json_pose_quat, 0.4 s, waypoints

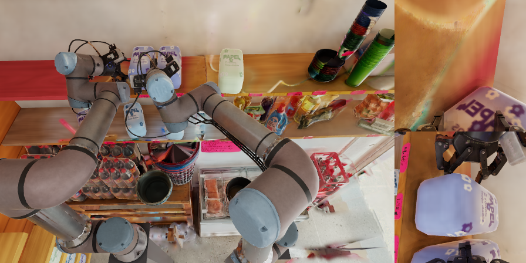R 560 168 488, 83 22 -51, 52 0 85, 0. L 667 302 425, 64 -47 -61, 69 0 72, 62. Camera -160 0 1096, 57 0 -82, -2 -100 -1
{"right": {"position": [0.560, 0.168, 0.488], "rotation": [0.274, 0.576, 0.651, 0.413], "gripper": 0.000}, "left": {"position": [0.667, 0.302, 0.425], "rotation": [0.425, 0.700, 0.563, 0.113], "gripper": 0.062}}

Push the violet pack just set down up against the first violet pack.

{"right": {"position": [0.557, 0.154, 0.490], "rotation": [0.275, 0.575, 0.651, 0.413]}, "left": {"position": [0.666, 0.287, 0.426], "rotation": [0.426, 0.700, 0.562, 0.112]}}
